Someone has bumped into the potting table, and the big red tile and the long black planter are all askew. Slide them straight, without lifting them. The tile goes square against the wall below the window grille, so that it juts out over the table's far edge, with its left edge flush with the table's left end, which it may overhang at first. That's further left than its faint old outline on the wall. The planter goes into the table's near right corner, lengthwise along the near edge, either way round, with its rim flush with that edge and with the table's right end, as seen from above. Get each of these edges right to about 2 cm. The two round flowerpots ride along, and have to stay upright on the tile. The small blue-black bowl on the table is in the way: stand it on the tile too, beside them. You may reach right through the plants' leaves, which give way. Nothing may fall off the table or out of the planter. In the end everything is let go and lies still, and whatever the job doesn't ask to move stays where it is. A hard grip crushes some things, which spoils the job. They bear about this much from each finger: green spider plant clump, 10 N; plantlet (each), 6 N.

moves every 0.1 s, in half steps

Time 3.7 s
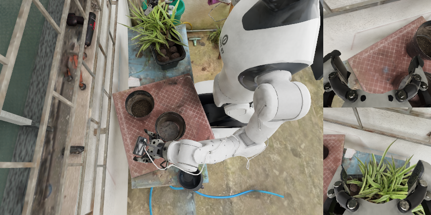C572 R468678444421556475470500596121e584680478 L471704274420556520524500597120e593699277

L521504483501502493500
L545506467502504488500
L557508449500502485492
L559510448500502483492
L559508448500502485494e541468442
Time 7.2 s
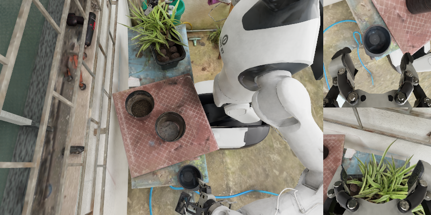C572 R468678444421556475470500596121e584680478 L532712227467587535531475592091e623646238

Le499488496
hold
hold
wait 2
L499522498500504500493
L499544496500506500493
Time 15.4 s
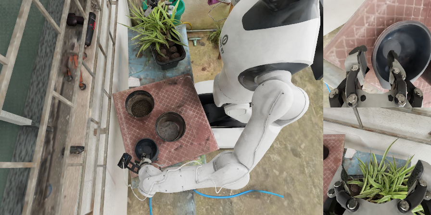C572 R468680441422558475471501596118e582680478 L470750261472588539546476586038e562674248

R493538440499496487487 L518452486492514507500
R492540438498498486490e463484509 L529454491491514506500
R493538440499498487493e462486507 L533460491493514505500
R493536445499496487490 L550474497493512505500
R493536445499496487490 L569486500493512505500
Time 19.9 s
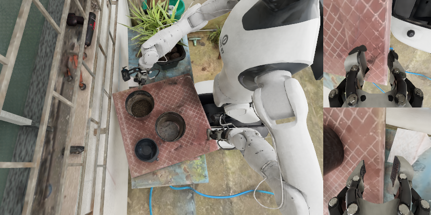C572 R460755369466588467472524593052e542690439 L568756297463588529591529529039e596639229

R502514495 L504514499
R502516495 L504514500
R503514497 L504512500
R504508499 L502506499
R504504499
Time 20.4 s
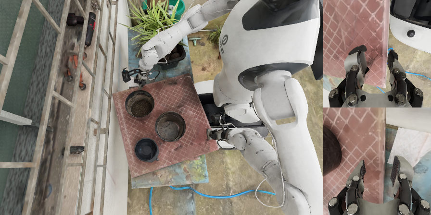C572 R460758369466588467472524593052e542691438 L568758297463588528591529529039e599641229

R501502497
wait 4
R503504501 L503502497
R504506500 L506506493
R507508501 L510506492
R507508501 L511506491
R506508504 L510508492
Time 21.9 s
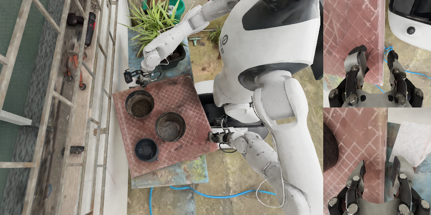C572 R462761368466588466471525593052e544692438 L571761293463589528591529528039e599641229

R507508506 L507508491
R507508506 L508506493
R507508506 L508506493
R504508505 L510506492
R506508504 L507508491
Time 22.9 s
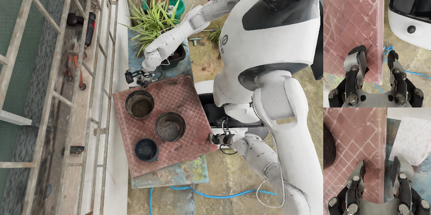C572 R464762369466588466471525593052e545693439 L572762292462588528591530528040e599641229

R504508505
R507512508
R500500500
R500500500500500500500
hold
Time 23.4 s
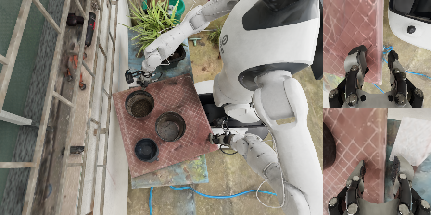C572 R463762369466588466471525593052e545693438 L572762292462588529591530528040e599641229

hold
hold
hold
R502496499 L492494497
R502492495 L484490493497500499500
R504494490 L478492494
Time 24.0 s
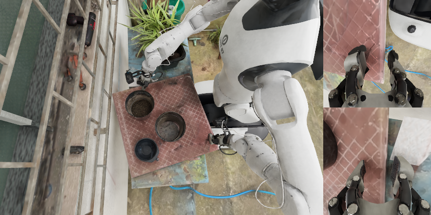C572 R464761368466588466471525593052e545693439 L571761291463588528591529528040e598639229

R507496484499498498500 L476496495
R507496480 L478498489499500503500
R504496483 L479498485
R499496487500502500500 L476500477498502505500
R498496486 L474500472496502506500
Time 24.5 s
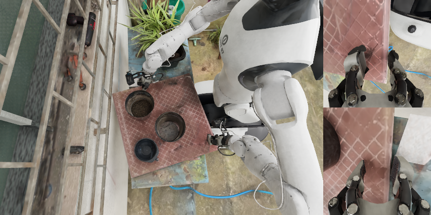C572 R465761366466588467472524593052e545693437 L569761290464589529592528528041e595638228

R500496483498502501500 L471500466496502506500
R501496480 L471500464496504506500
R502496478498504501500 L467502461496504506500
R502496478 L466502458495504504500
R503496475497504499500 L462502453495504504500
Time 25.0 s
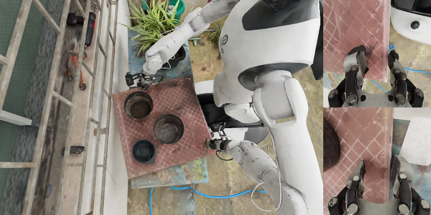C572 R464761364465588468475524594052e545693435 L567761284465589530593528525042e592634228

R504496473 L461500451496506506500
R504496473497504499500 L459500452496506506500
R503496471497504499500 L459500452496506506500
R502496469498504501500 L456498451496506506500
R504496468496504500500 L456498449496506506500
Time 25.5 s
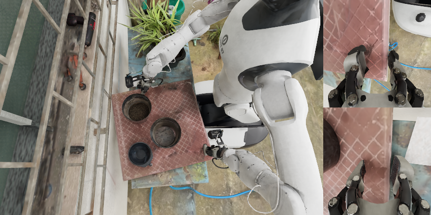C572 R464761361463588471480524595052e544694432 L562761275467589532594528520042e587630228

R504496466496504500500 L454498450496506506500
R504496468497504499500 L454498450496506506500
R504496466497504499500 L452498450496506506500
R504496466497504499500 L451498449498506505500
R504496466497504499500 L450496451498506505500
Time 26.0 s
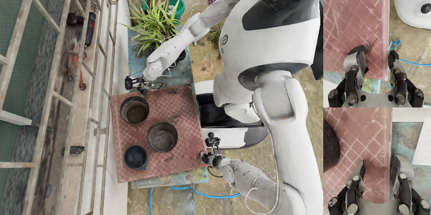C572 R463762357461588473486524596052e544694427 L557761265469589534595528514042e584627228

R505494465497504499500 L450496451497506508500
R504494466496504500500 L452496455497506508500
R503494464 L452496457496506506500
R503494464496502500500 L452496457496504506500
R504494466497504499500 L451494459499504507500
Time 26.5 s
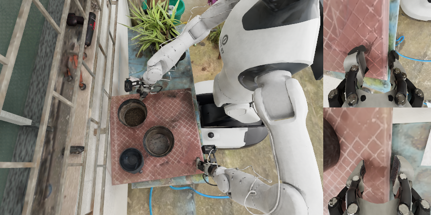C572 R462762353459588475491524597052e544694423 L551762256471589535596528509042e584627228

R502494467 L452494461499504507500
R502494467496502500500 L453494465498504505500
R501492470 L456494470498504505500
R501492470496502500500 L458494472499504507500
R500492474e505502476 L465494482499502507500
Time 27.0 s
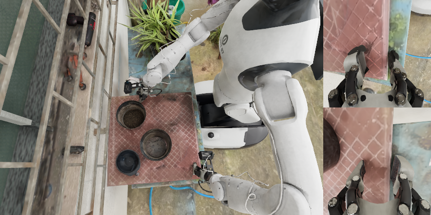C572 R462762350459588476494524597053e543694419 L547762250472589536596528505042e585628228

R500492474e506504478 L465494484499500507500
R501492476 L467494487499502507500
R501492476496500501500 L465494484499502507500
R501492476 L466492486500500506500
R501492476 L466492486500500506500
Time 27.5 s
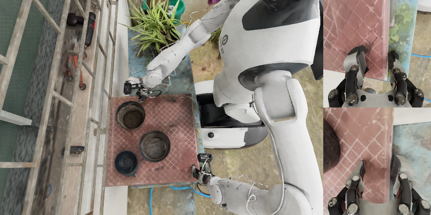C572 R462762349459588477496524597053e544695417 L545762247472589537596528504042e586629228

R501492476 L468492489498500505500
R500500500500500500500 L500500500500500500500
R500500500
R504500509
R503500507
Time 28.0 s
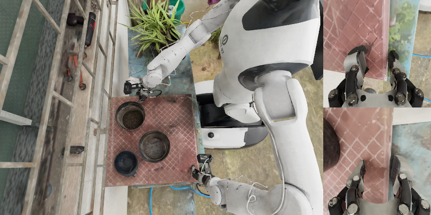C572 R462762350458588477496523597052e544695417 L545762247472589537596528504041e586629228

R502502506e502502506
hold
hold
R502492499 L497496499
R502486499 L499490498
R503488492498498501500 L492492497499498503500
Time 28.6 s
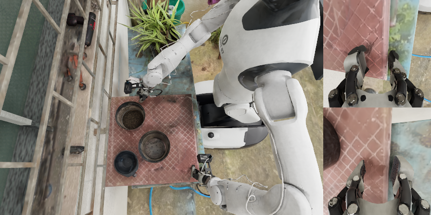C572 R463761350459588477496524597052e545695418 L545761247472589537596528504041e585629228

R504494488496494500500 L487496494497498503500
R504498488 L486498493
R503498490 L485498491
R502498488 L484498487
R503496486497502499500 L482498483
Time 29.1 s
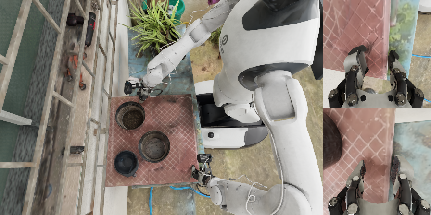C572 R463761349459588475494525597052e545695418 L545761247472589537596528505041e585628228

R504496483e510504481 L481498480498502505500
R503496481e510506481 L479498476496502506500
R505496481 L478498479495500504500
R505494481 L480496482
R505494481498500501500 L480496482
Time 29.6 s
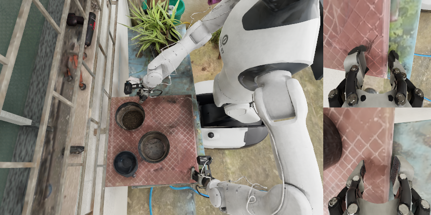C572 R463761348459588476496524597052e546696416 L544761245472589537596528504041e586629228

R504494479 L479496480
R504496479 L480496482
R505496481 L481496486
R506494483 L483496490
R506494483 L484496492
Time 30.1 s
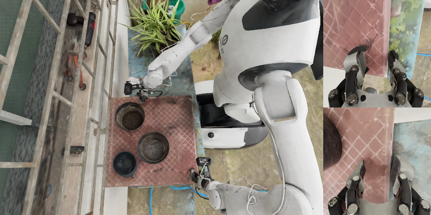C572 R463761348459588477496524597052e546696416 L543761243472589537596529504041e586630228

R506494483 L484496492
R506494483 L484496492
R506494483 L484496492
R506494483 L484496492
R506494483 L484496492
R514494503498490501500 L496496495
R522494523499482503500 L506494498
R537466528502476506500 L516474498
R549440525506474509500 L525456498
R556412512504470511500 L527434493
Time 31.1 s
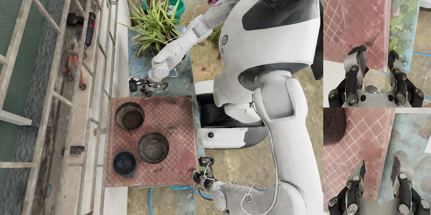C572 R471752352460587470478522595052e548697429 L545754243469588536595532505041e578620230

R557406514504468511500 L522418489
R548406528504468511500 L508412477499504498518
R538406541504470511500e504480574 L501414470499502498518
R531412561504470511500e507472581 L494416459497500499533
R527414571503470512500 L491416456498502501523
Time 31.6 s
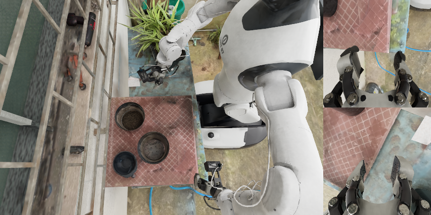C572 R483733359463585463453517586052e549693446 L546735238471588537595530504065e568602237

R519432574504476511500 L494450470498502501514
R516446567504482509500 L498484484
R518454562503482507500e512454573
R511470543502488506500e505460554
R508476546505488507506
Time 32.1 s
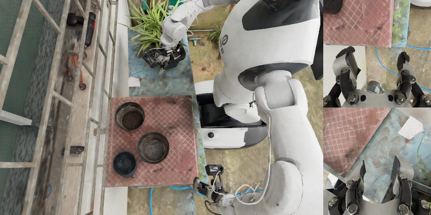C572 R489720376465584459436510576052e554682466 L545728234471588537595531503079e567598240

R520476555504482505506
R516474560503482507500
R517480564503482507508
R521484569503482507507
R523486573505482507505
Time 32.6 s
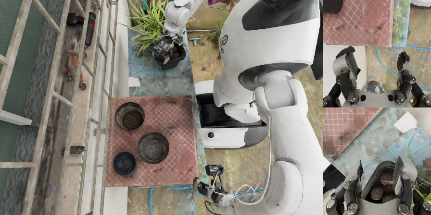C572 R494715390468583455423505563063e563671479 L545728234471588537595531503079e567598240

R523488573504482505508
R523490573504482505507
R522490575505484507505
R515494548504490505500
R515494548503490503508
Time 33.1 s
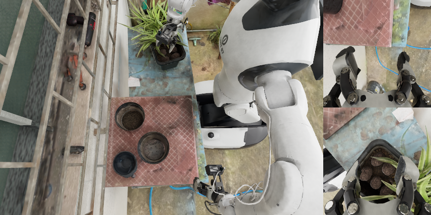C572 R500713405471583452414500551071e574653490 L545728234471588537595531503079e567598240

R521490556502484506508
R523490577507482506505
R516496550505490502500
R513496549503490503507
R521492556502484506507
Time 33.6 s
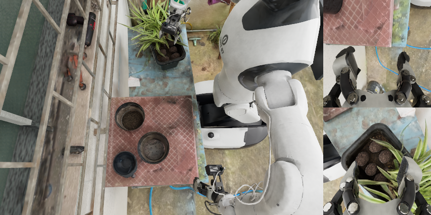C572 R505710417474582449408495539080e581634493 L545728234471588537595531503079e567598240

R523494579507484506505
R517498552505490502500
R515494552505490502508
R520488559502484506508
R521490578505484507505
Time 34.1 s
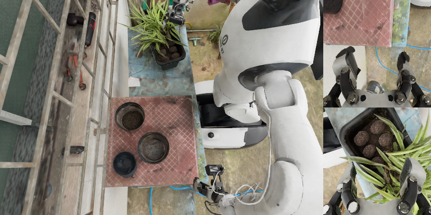C572 R511709432479583448404490525089e588618491 L545728234471588537595531503079e567598240

R511494549503492503500
R511492548503490503507
R519488557502482506507
R520490576505484507505e517458484
R511492548504492505500e503464486
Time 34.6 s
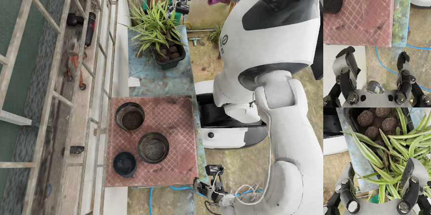C572 R515707445482583448402486512095e592610488 L545728234471588537595531503079e567598240

R516496550505490502508
R520490559504482505508
R520490570505484507505
R511492548502492506500e495470487
R509494537501494504507e486466486
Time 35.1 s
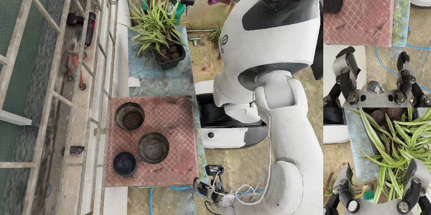C572 R519705457484584448402482500103e593605486 L545728234471588537595531503079e567598240

R515496537503490501507
R512496536503492501505
R508496529503494501500
R505498524503494501500e488482492
R504498520e485480491
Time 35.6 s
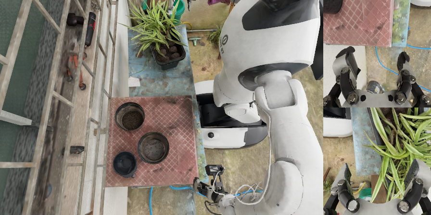C572 R522704464487584448402481493109e591601484 L545728234471588537595531503079e567598240

R505498517503496501500
R504498516
R503496514501496502500
R506498515
R503498512
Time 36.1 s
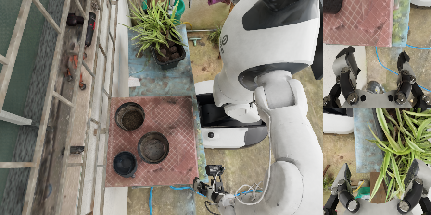C572 R523704467488585448403480490109e591600483 L545728234471588537595531503079e567598240

R501500508
hold
hold
hold
hold
R494516491497492499488
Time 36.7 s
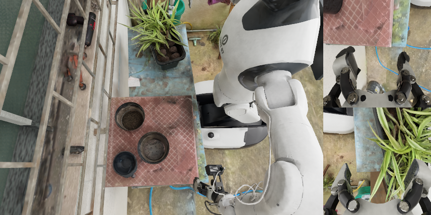C572 R523704468488585448403480489107e590601484 L545728234471588537595531503079e567598240

R490532480493488499488
R483550468488484496468
R481560464487480494475
R484544472490486497484
R484542470490488497474
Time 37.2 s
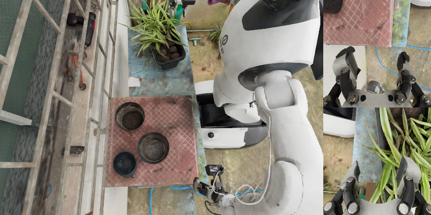C572 R520716462499581441404482477071e583615490 L545728234471588537595531503079e567598240

R481550469488484496476e469584519
R484542470488488498484e473570513
R487540479492490497484
R489542483492490497486
R486534482491494499491
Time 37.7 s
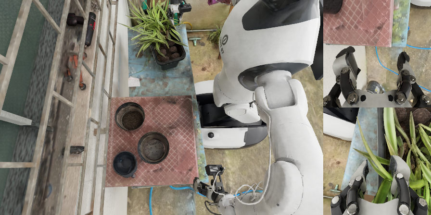C572 R518727457509576436407484468040e579634493 L545728234471588537595531503079e567598240

R487526488
R487524494
R489522494
R490510496
R492506497
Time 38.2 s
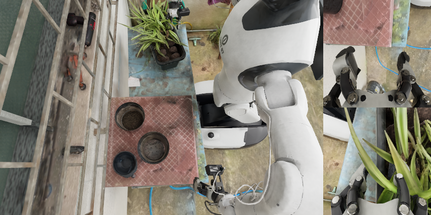C572 R517732456509575435407483467039e580646492 L545728234471588537595531503079e567598240

R493508499
R493512499
R495512498
R494512496
R495510498
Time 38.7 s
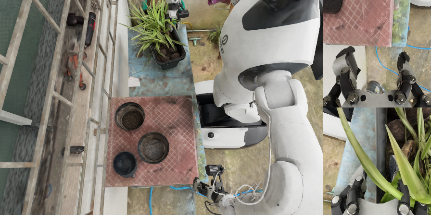C572 R516735456509575435407483467039e580649492 L545728234471588537595531503079e567598240

R495504498501502502461
R495498498501502502461
R499496498500500500474
R499496498500500500480
R499496498500500500480
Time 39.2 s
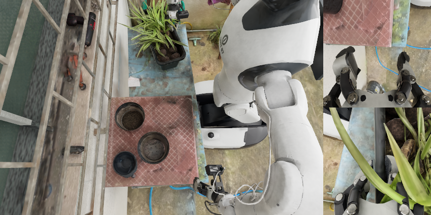C572 R516736456508576435407483468021e580650492 L545728234471588537595531503079e567598240

R499496498498500501480
R499496498
R499496498
R497496499
R497496499
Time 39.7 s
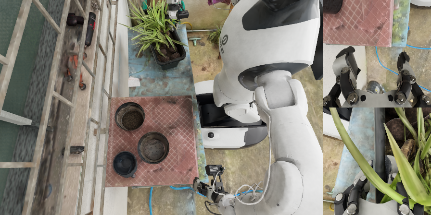C572 R516736456508576435407483468021e581650492 L545728234471588537595531503079e567598240

R497496497
R497496497
R497496497
R497494497499498498490
R496492495
R501490491497500499490
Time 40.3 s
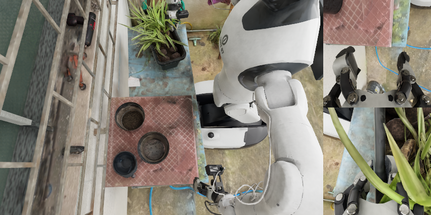C572 R516736456509576435407484468021e580649492 L545728234471588537595531503079e567598240

R507490486497502499490
R519492484497504499490
R526492483498506501490
R536494481499506498490
R545496482499506498490
